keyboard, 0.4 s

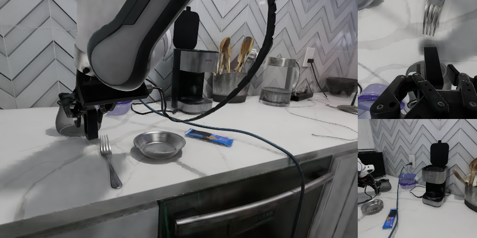R -228 201 543, -30 88 36, -76 0 -65, 48. Camera 262, 2 32 95, 100 -6 0

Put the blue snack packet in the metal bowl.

> x1
